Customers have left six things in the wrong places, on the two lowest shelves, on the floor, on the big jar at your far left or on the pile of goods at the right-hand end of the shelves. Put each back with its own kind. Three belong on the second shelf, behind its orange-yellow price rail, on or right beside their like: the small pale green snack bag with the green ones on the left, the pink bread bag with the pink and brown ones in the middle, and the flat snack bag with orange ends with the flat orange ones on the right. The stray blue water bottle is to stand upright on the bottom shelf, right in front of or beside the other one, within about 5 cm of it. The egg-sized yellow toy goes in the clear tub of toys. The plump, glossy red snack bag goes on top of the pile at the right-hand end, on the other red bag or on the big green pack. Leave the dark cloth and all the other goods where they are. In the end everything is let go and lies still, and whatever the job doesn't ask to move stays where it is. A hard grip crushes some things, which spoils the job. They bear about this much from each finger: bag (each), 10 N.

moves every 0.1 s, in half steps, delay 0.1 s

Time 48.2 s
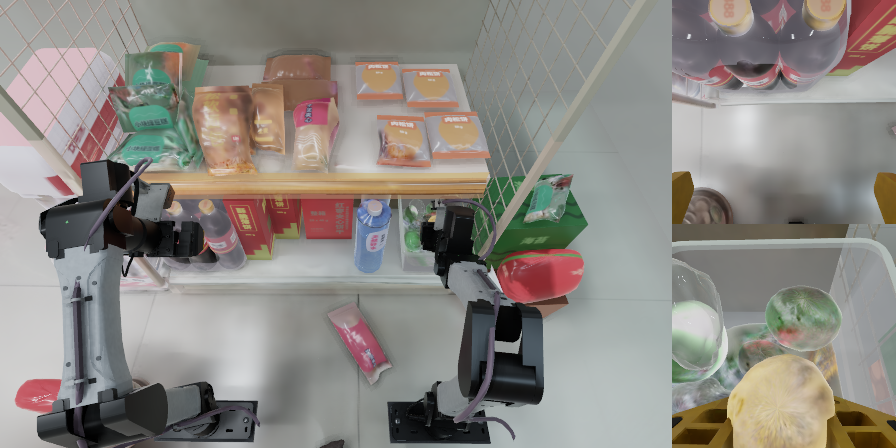C556 R558703381502558581600499498028 L415659345500589545600498503094

hold
hold
hold
R502500500500500498526
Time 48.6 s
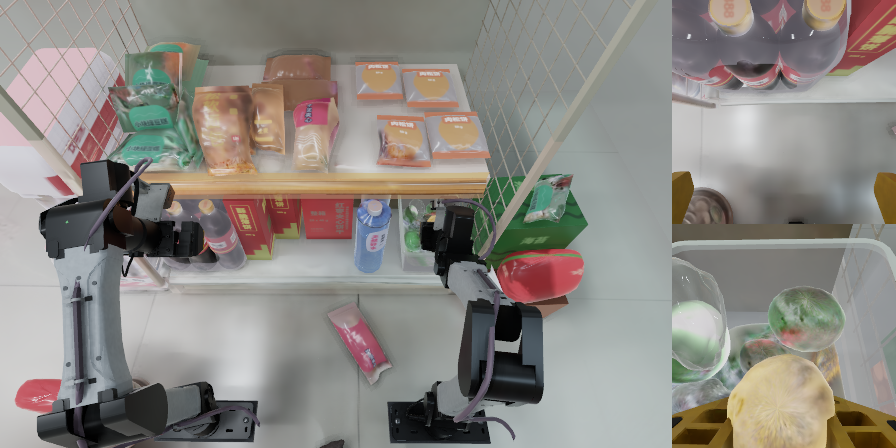C556 R558703381501558581600499499028 L415659345500589545600498503094

R502500500500502498526
R502500498500502500513
hold
hold
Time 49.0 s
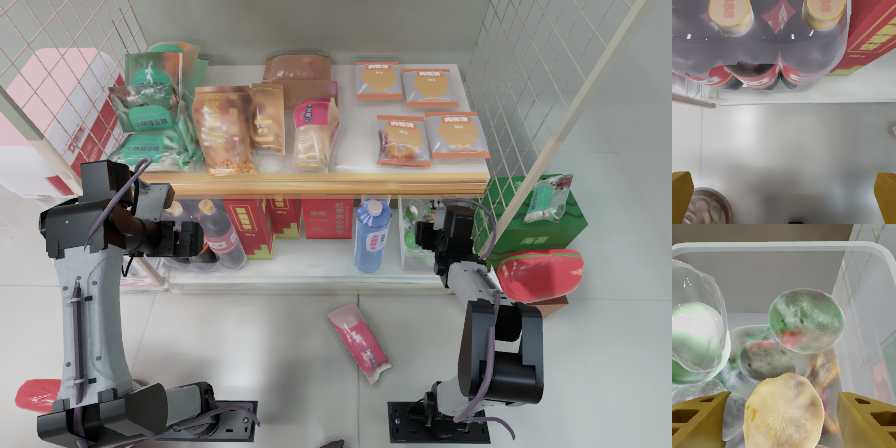C556 R558703382501558581600499499053 L415659345500589545600498503094

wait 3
R500496480
R499492462
R498484446
R499486432
R499484430
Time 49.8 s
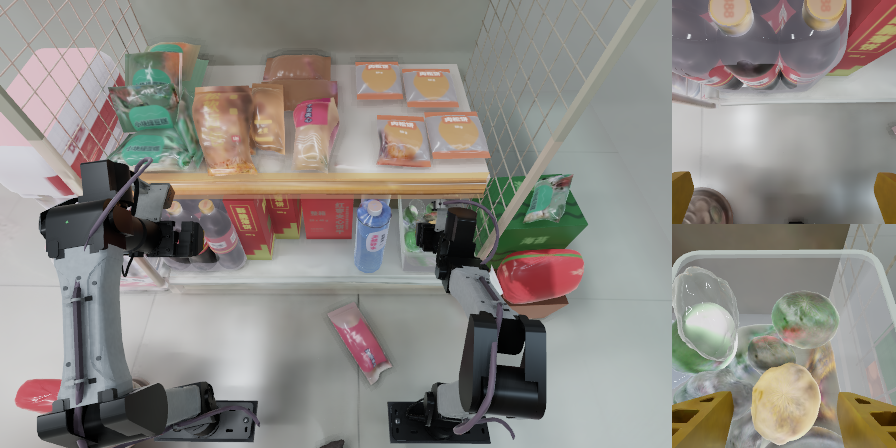C556 R557699378502557582600498499053 L415659345500589545600498503094

R497482432
R499474432
R499470432
R502464424
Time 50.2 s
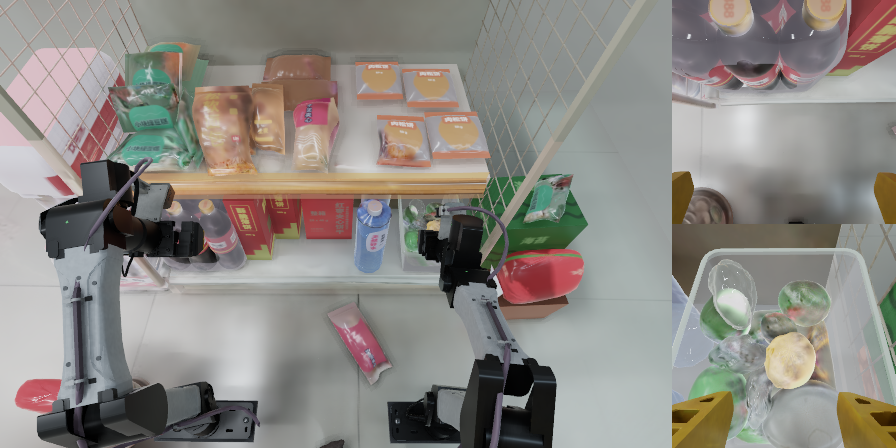C556 R557692369502557582600498499053 L415659345500589545600498503094

R504458418
R519456403498504504509
R532456392498506506509
R566452401499512510512
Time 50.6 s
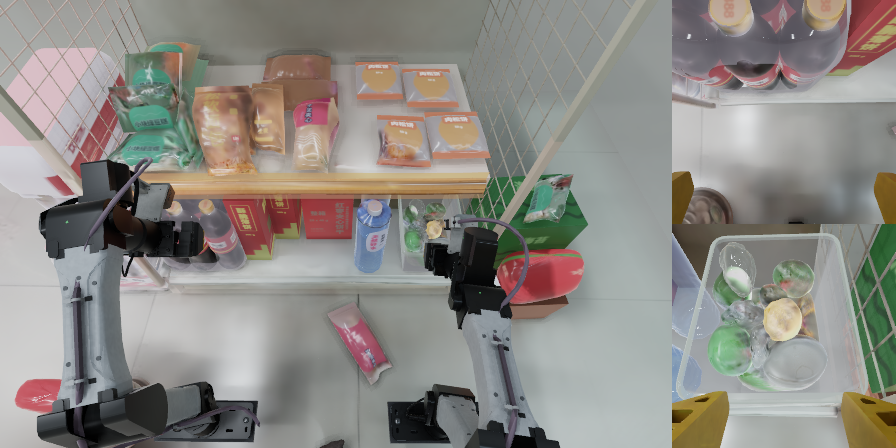C556 R559686353504560580600499496059 L415659345500589545600498503094

R587448416501514512508
R603442442501516514512
R604440456503512514509
R610442476501510514505
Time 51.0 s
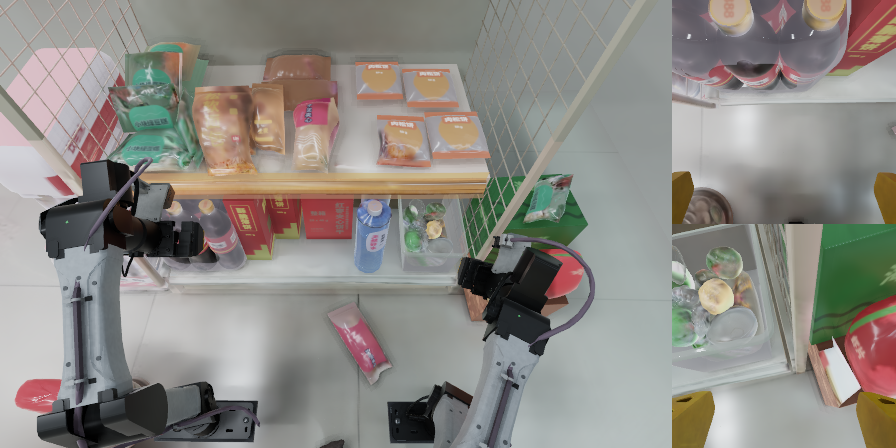C556 R578678338514564576597506477075 L415659345500589545600498503094

R613448489499510514500
R613448517497514514500
R611446539497518514500
R591452567495522514500
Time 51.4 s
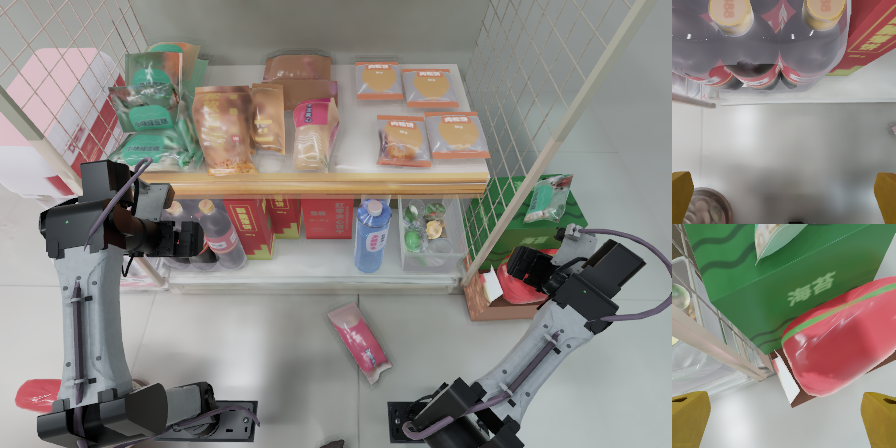C556 R599669338518568571593513465077 L415659345500589545600498503094

R574464580495528516500
R546480584493528513500
R524492584493526513500
R506502573493522512500
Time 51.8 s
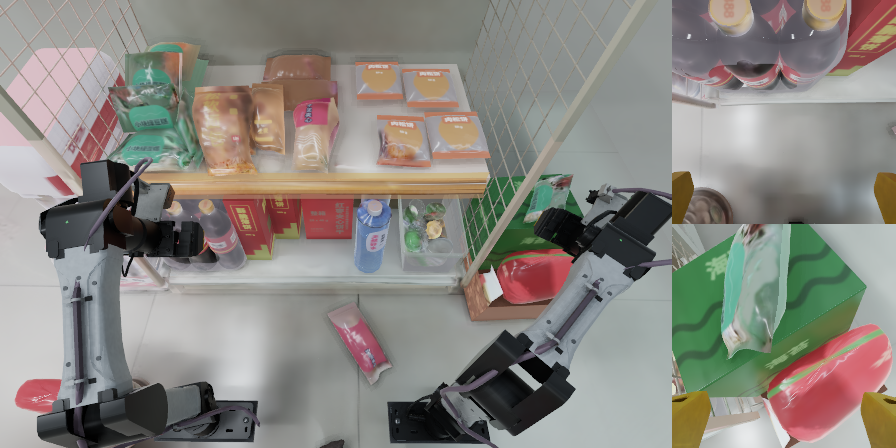C556 R611662353521570568588516456077 L415659345500589545600498503094

R499504564493522510500
R499506536494518506500
R503506512496514504500
R506504496496510504500
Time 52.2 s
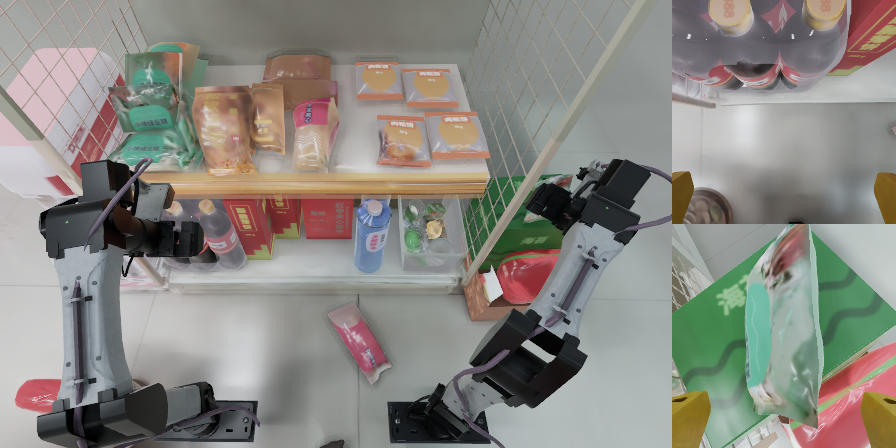C556 R610662364523572565585518450077 L415659345500589545600498503094

R504504494498506502500
R502504496
R502506496
R502506498
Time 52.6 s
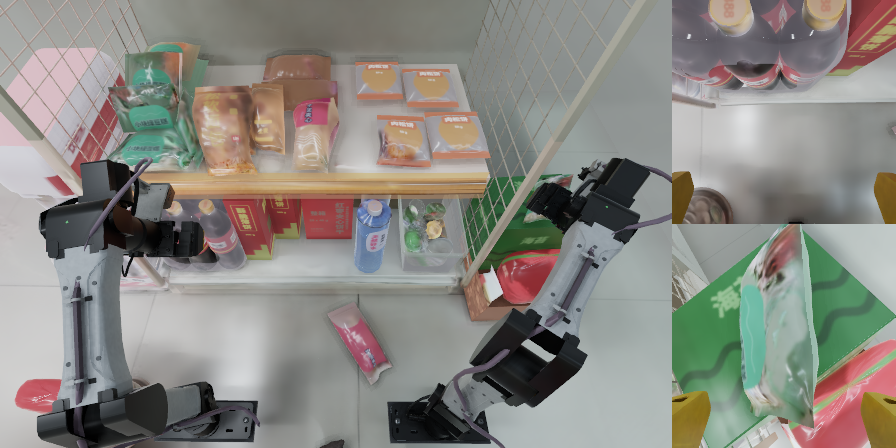C556 R611662364524573564584518448077 L415659345500589545600498503094

R500506498
R500504498
R500504498
R500504498
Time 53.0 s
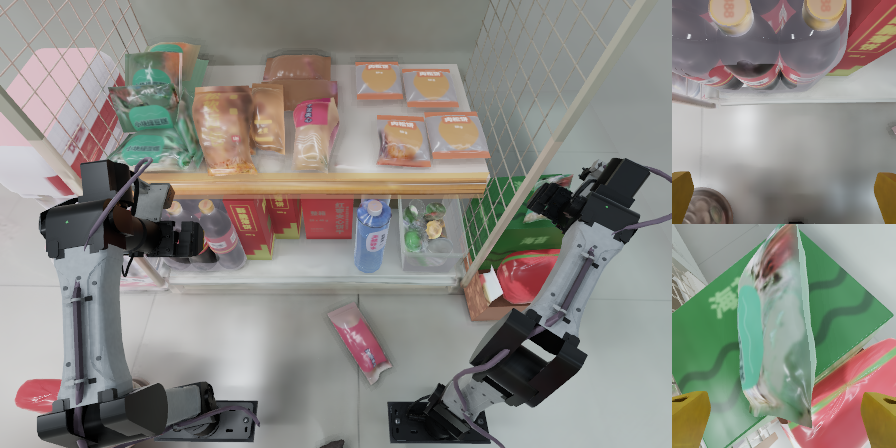C556 R611662363525573564583518447077 L415659345500589545600498503094

R500504500
R498504500
R498504500
R500504500
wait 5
R497514514500498502500
R496526528500494502500
R499542540500494500500
R502552546
R503556542
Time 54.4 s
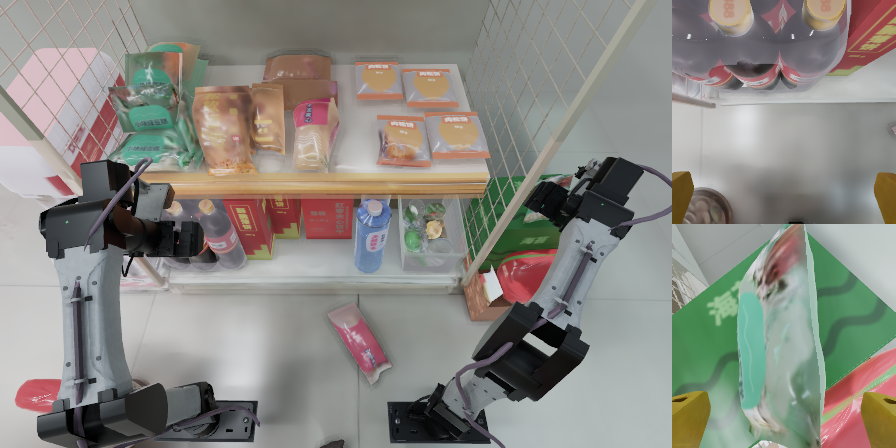C556 R612666368524573565584518449077 L415659345500589545600498503094

R505554539
R506544531498500502493
R504536524498500502493
R501524516
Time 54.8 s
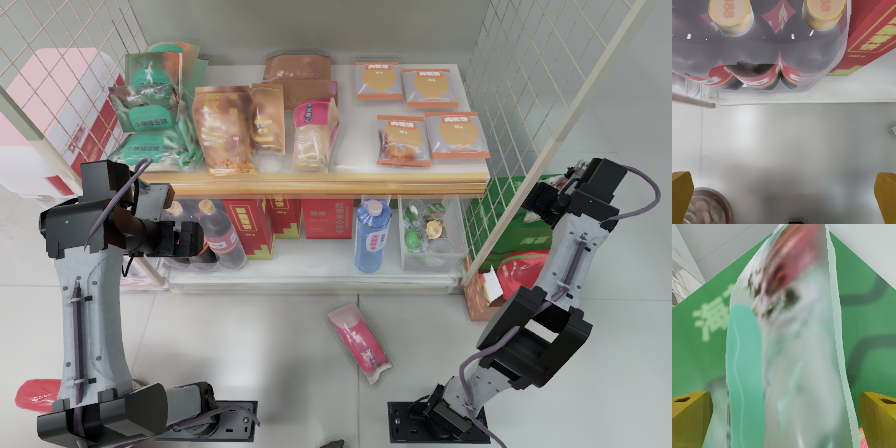C556 R613673374523573564585518450073 L415659345500589545600498503094

R499514510
R498506506
R498504504
R498504504
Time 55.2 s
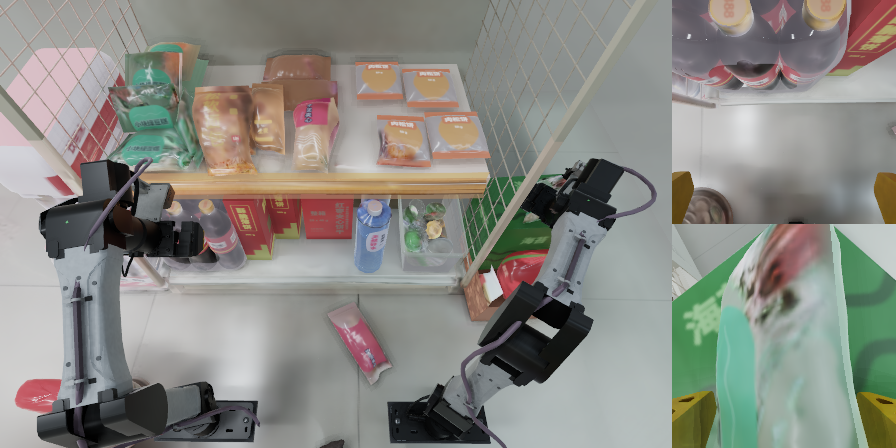C556 R613675375522574564584518450071 L415659345500589545600498503094

R498504504
R498506504
R498504502
hold
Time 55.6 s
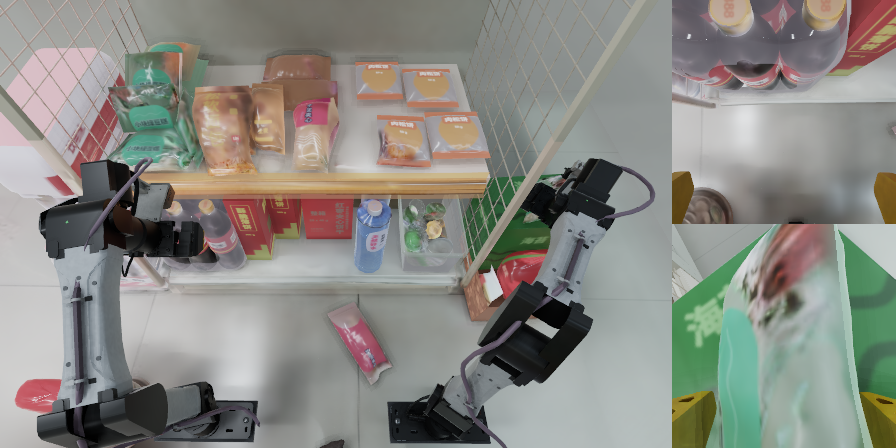C556 R613675375522574564585518450071 L415659345500589545600498503094

hold
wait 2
R500502500500500500479
R500502500500500500479
R498500500500500500490
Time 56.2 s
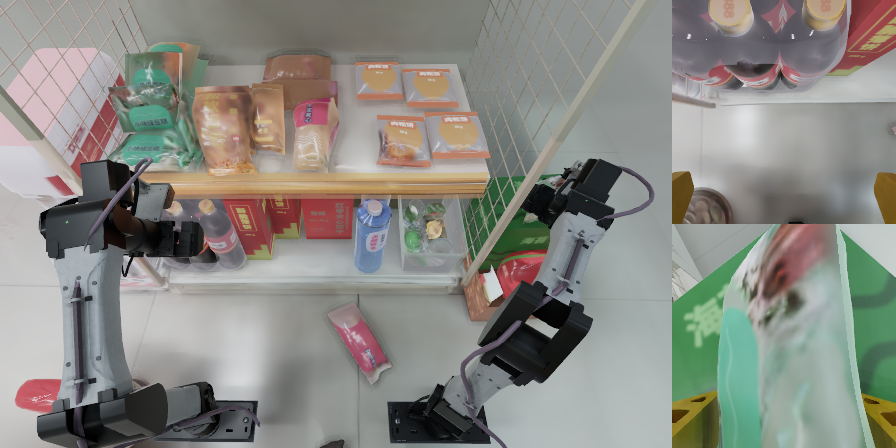C556 R613676375522574564585518450056 L415659345500589545600498503094

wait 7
R498488494
R497474490
R495456484
R494434479
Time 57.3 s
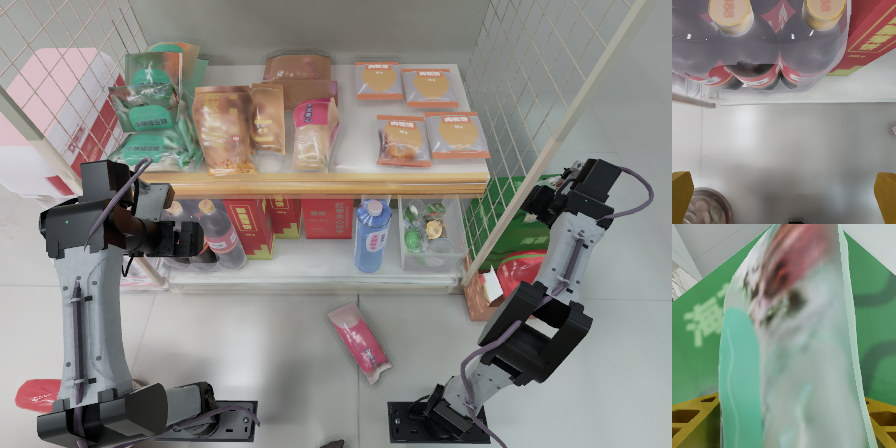C556 R613676375522575563584518449052 L415659345500589545600498503094

R499436486504500496500
R506438496511500493500
R508442501513500491500
R508446501511500491500
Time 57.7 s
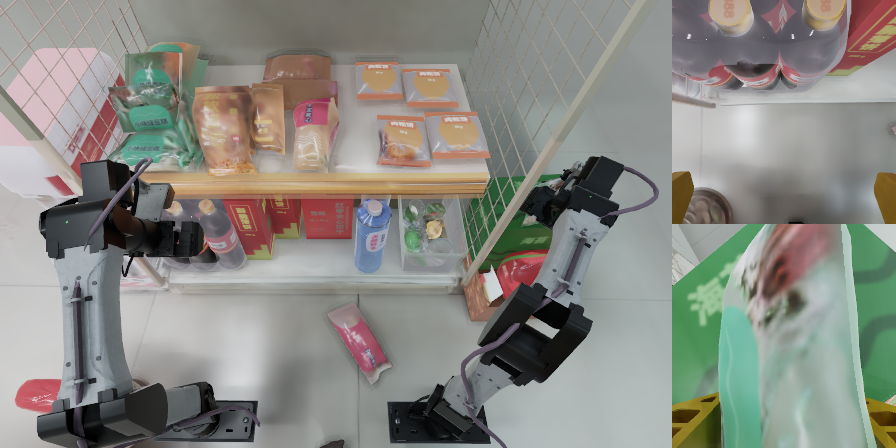C556 R611675372520578560584518449052 L415659345500589545600498503094

R508446501511500491500
R510446501511500491500
R506452500511498493500
R502466498506498494500
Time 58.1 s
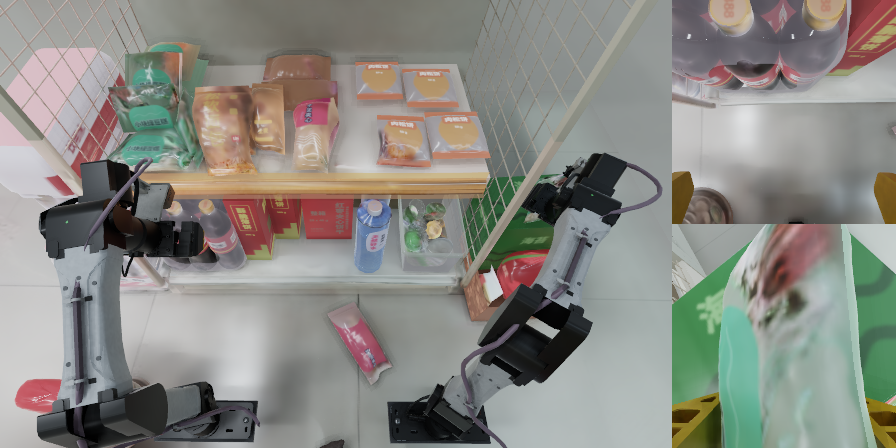C556 R611672373521576561584518449052 L415659345500589545600498503094

R498478496504498496500
R500486498
R500494498
hold
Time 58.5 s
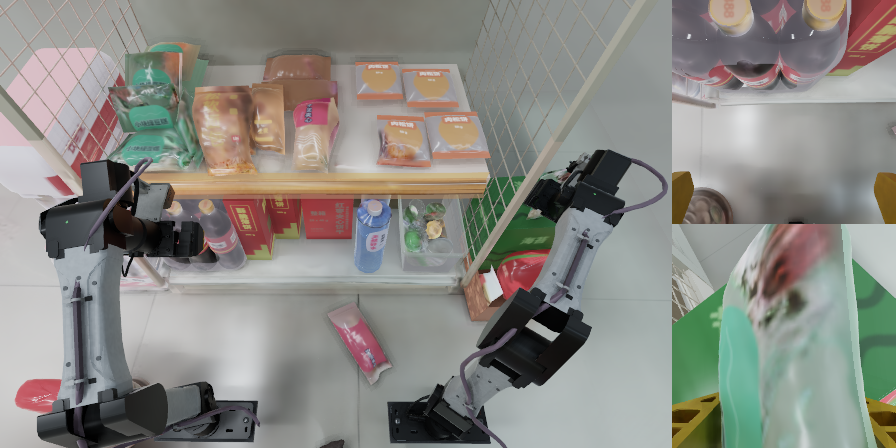C556 R611668373522574564585518450052 L415659345500589545600498503094

hold
hold
hold
hold
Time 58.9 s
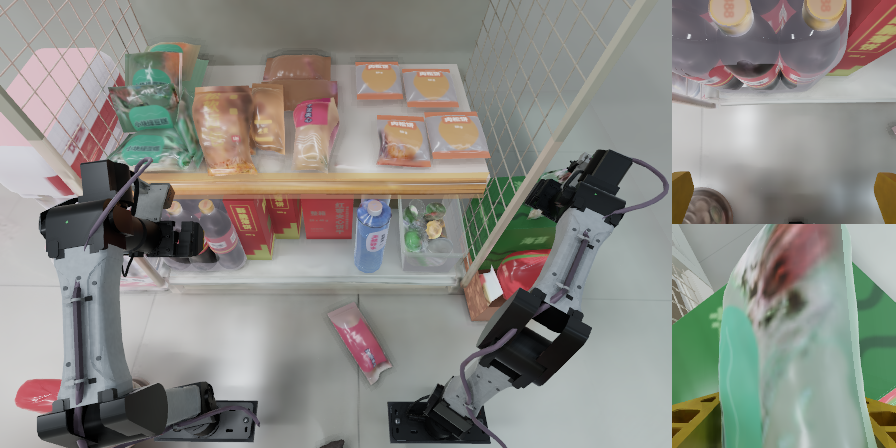C556 R612668373522574564585517450052 L415659345500589545600498503094

hold
hold
hold
hold
R496502478
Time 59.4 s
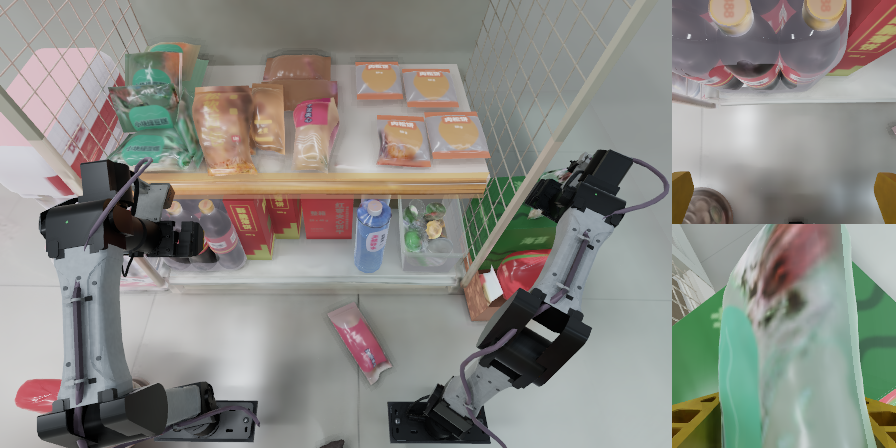C556 R611668373522574564585518450052 L415659345500589545600498503094

R494500453500498504500
R484506421498498506500
R477518402495496508500
R462532391493496512500
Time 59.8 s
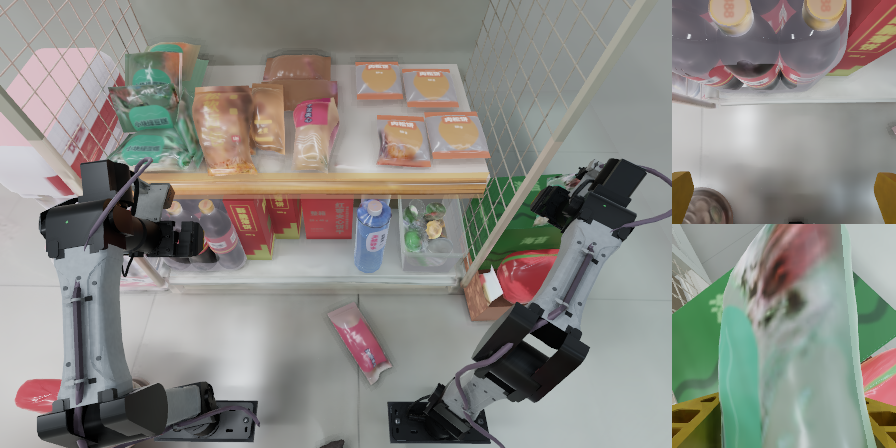C556 R611665364522573565584519450052 L415659345500589545600498503094

R455538386493496512500
R437546387491496513500
R424550388489498513500
R405554402487496513500
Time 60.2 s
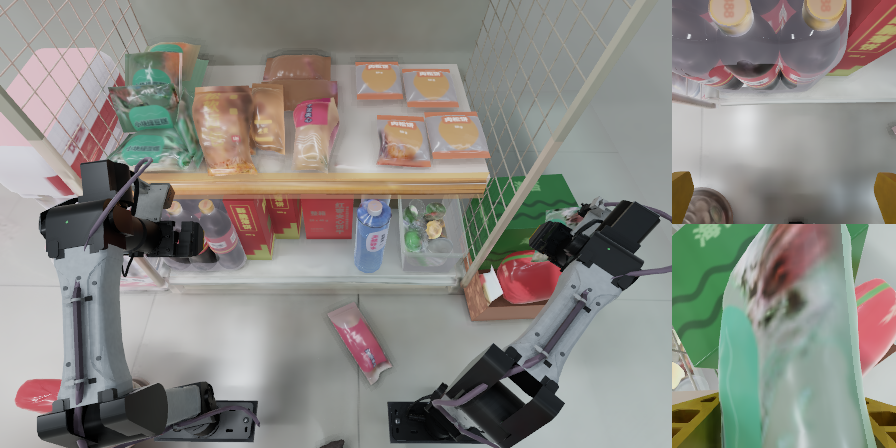C556 R603667343520575562583521448052 L415659345500589545600498503094

R394556416487494511500
R385562437485492511500
R377568450483490509500
R374574464481488509500
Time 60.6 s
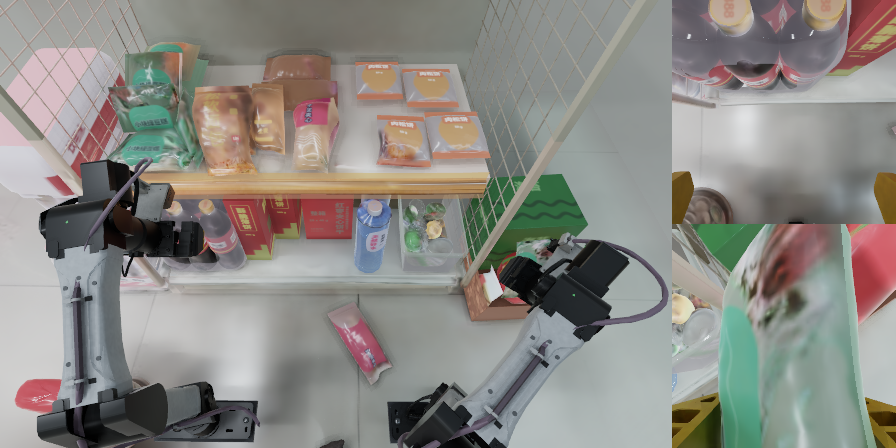C556 R584671328515578560584521451052 L415659345500589545600498503094

R378580467477492508500
R392578476477496508500
R405576479477500506500
R419570486482504503500
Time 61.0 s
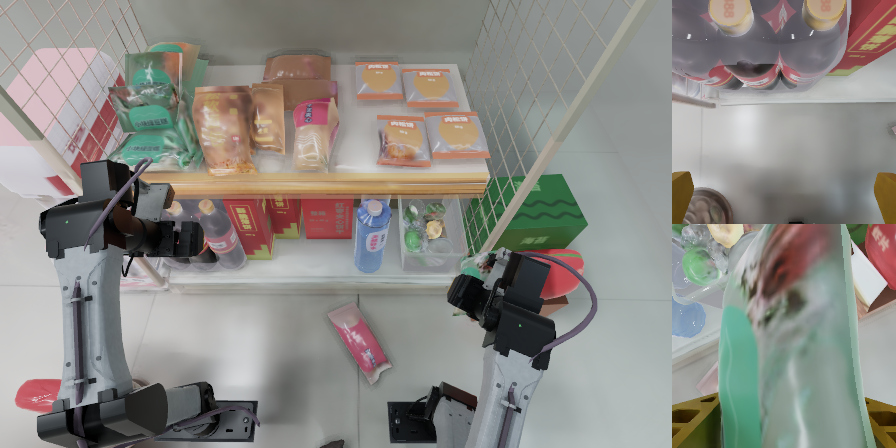C556 R560679323504581559591521465052 L415659345500589545600498503094

R427568488484506499500
R432562495488506497500
R434556501494506496500
R425554506496506494500
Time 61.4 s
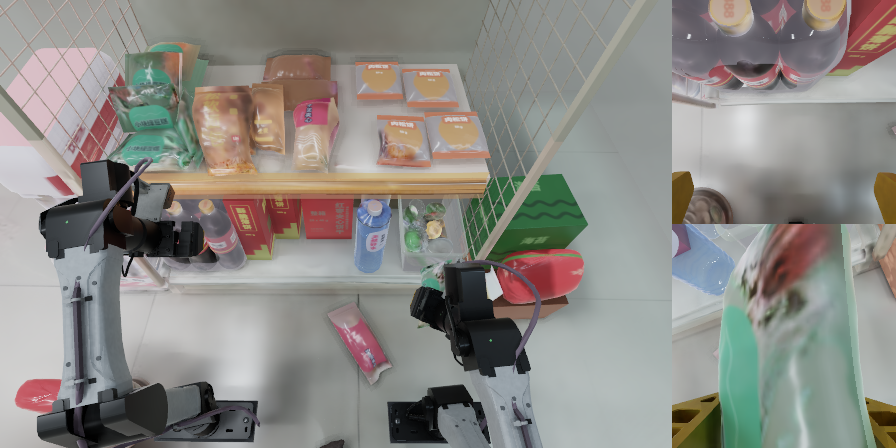C556 R545684321496583556594522474052 L415659345500589545600498503094

R417558510498504494500
R405562515499504492500
R398568516499504488500
R394572522499506484500
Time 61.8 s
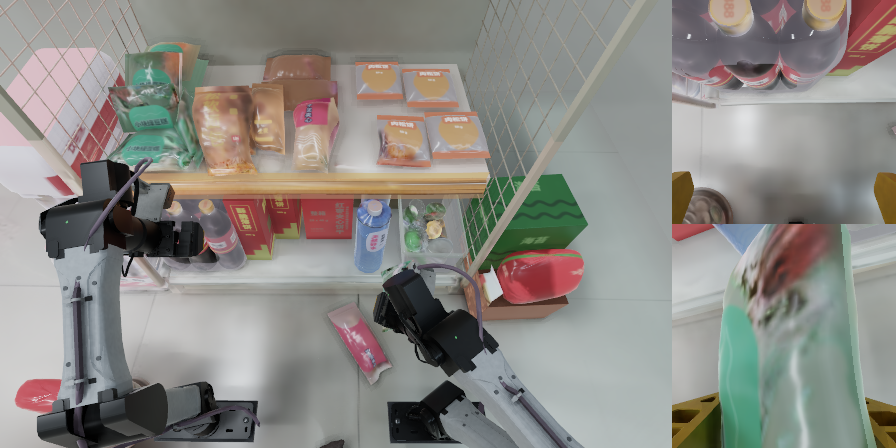C556 R523690321487582556596524488052 L415659345500589545600498503094

R396576526501506482500
R402574543507508483500
R403562559513510485500
R413554584517512485500
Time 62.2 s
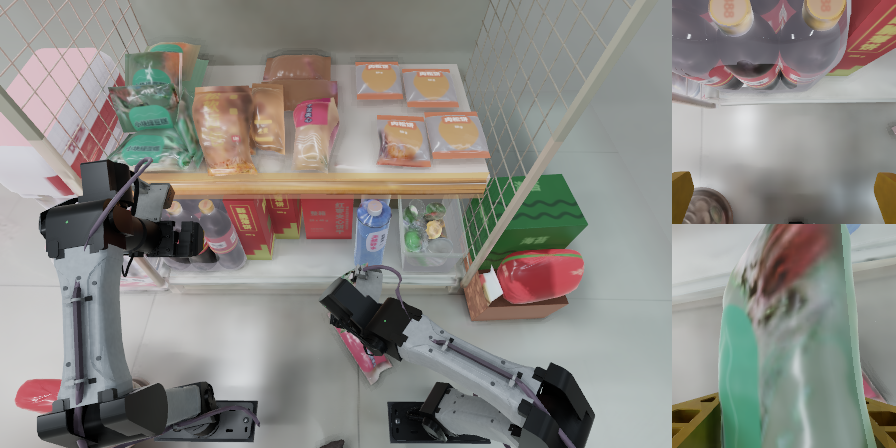C556 R502702326489583554598519492052 L415659345500589545600498503094

R418546602521512490500
R443544620525514490500
R462548627525516488500
R485560621521516486500
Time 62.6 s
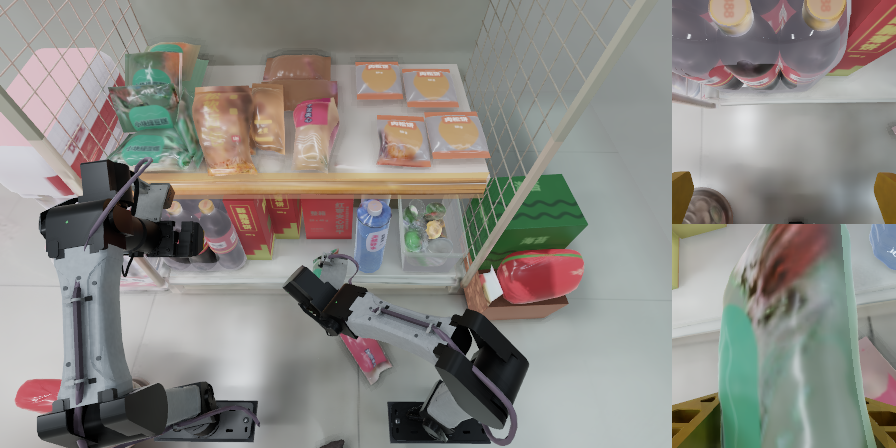C556 R486710342489578561597521490052 L415659345500589545600498503094

R492570608515512483500
R496574582509508483500
R495574568505504484500
R500566548505504486500
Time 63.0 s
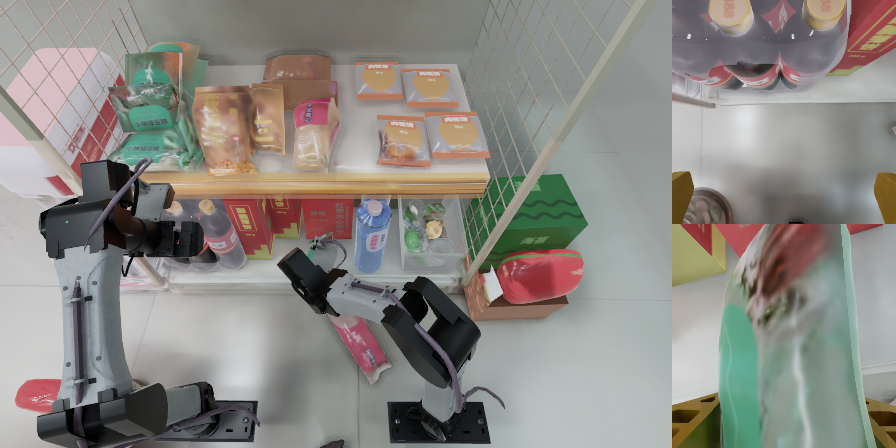C556 R482719358493574567597521487052 L415659345500589545600498504094

R503560538503504488500
R506544521503504488500
R507530515503504490500
R507520509503504492500
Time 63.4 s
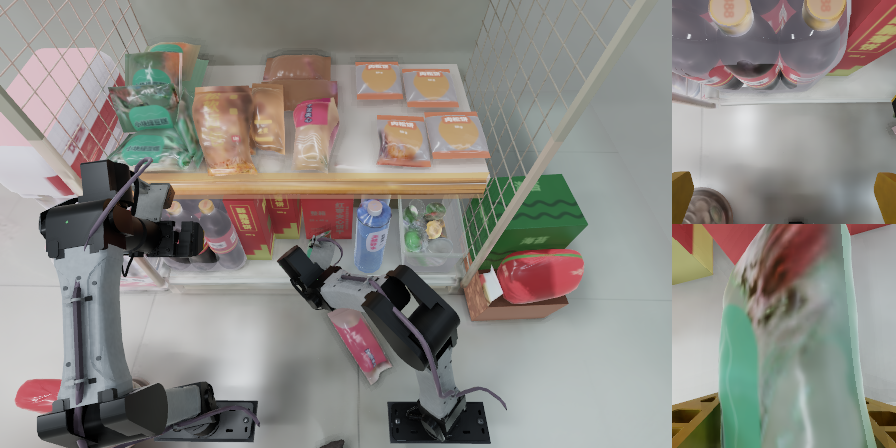C556 R481726363495574567597519487052 L415659345500589545600498504094

R507518509503504492500
R507520509503504492500
R507520509503504492500
R510516505503504492500
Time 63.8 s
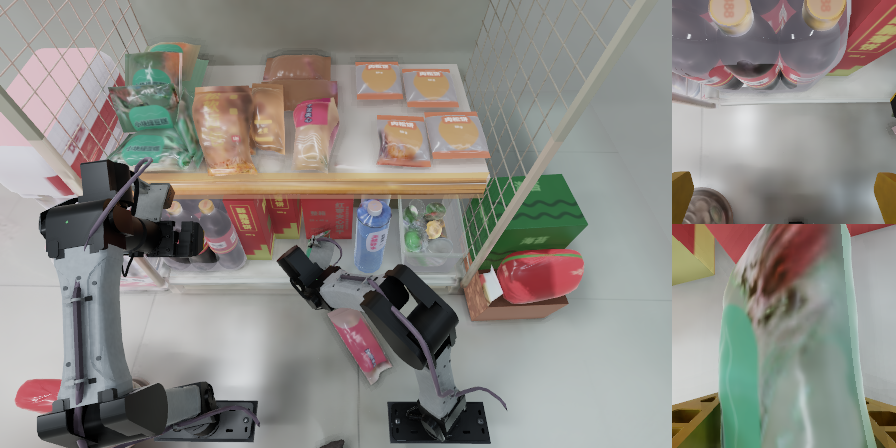C556 R480726364495574567597519487052 L415659345500589545600498504094

R510508505502504494500
R508502505
R504500502
hold
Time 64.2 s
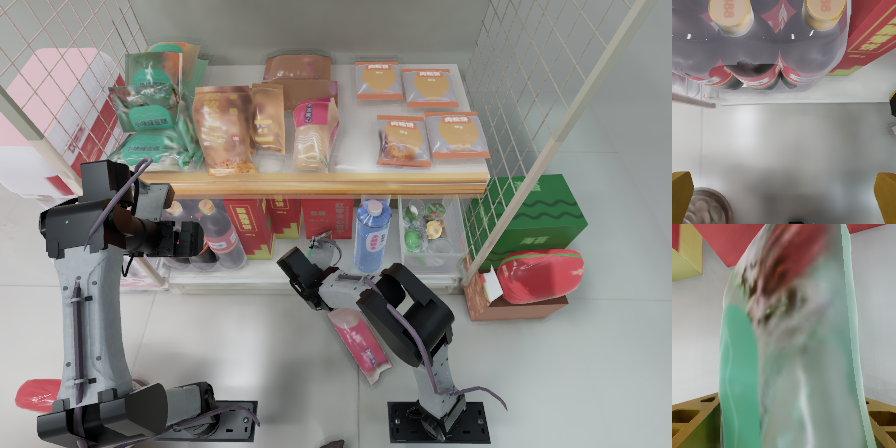C556 R481728364497573568598516486052 L415659345500589545600498504094

hold
hold
hold
R500502500498500500514
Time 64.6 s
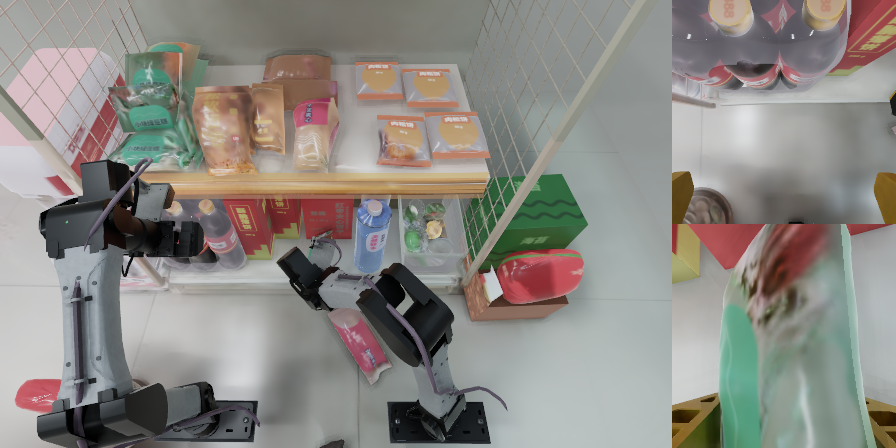C556 R482728364498573568598516486052 L415659345500589545600498504094

R500502500500500500514
R500502498500500500508
R502506496
R502506496
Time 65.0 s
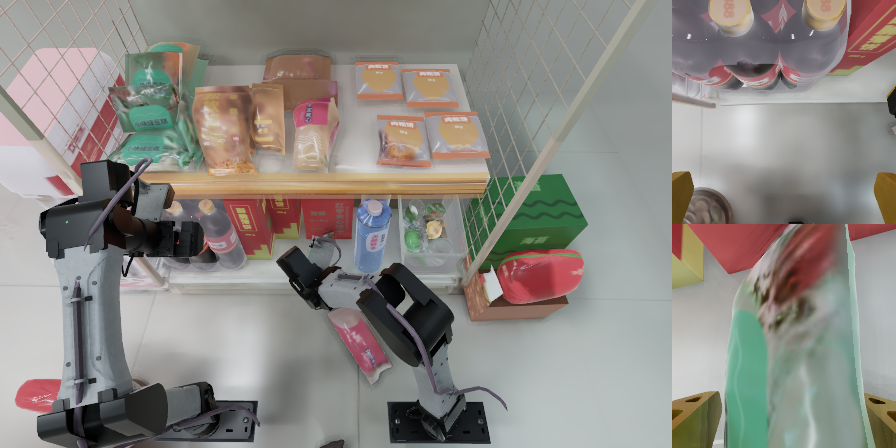C556 R481727365498572569598516486065 L415659345500589545600498504094

R502506496
R502506496
R502506496
R501490486
R502474476
R503458466
R501438466
R495426463504500506500
R497428462504500506500
